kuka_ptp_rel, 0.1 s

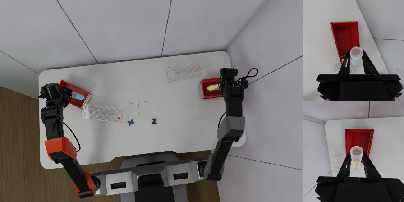R joints -11 134 -130 68 -15 76, 448 -449 136, 29 -32 -90, -96 -8 -28, 29. L joints 5 133 -130 56 0 -50, 504 372 149, 54 9 -84, 71 -58 40, 30. Camera 223 -9 1245, 17 -4 -98, -12 -99 2

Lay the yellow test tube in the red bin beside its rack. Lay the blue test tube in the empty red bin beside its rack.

R: PTP_REL {A1 -0.44, A2 0.47, A3 -1.05, A4 1.24, A5 0.42, A6 0.38}
R: GRIP(19.0)
L: PTP_REL {A1 0.16, A2 1.60, A3 -3.59, A4 2.70, A5 -0.15, A6 -0.66}
L: GRIP(18.9)
